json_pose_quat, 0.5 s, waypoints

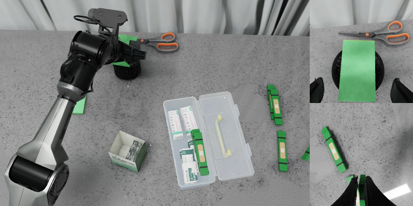R 327 -392 122, 51 15 -85, -41 -82 -39, 6. L 513 137 163, 66 -10 -75, -15 -99 0, 75. Camera 3 5 859, 45 4 -89, 4 -100 -2
{"right": {"position": [0.327, -0.392, 0.122], "rotation": [0.145, -0.925, 0.261, -0.235], "gripper": 0.006}, "left": {"position": [0.513, 0.137, 0.163], "rotation": [0.026, 0.933, -0.069, 0.353], "gripper": 0.075}}

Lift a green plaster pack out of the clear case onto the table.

{"right": {"position": [0.334, -0.390, 0.119], "rotation": [0.161, -0.923, 0.262, -0.233], "gripper": 0.000}, "left": {"position": [0.513, 0.137, 0.164], "rotation": [0.024, 0.932, -0.070, 0.355], "gripper": 0.074}}
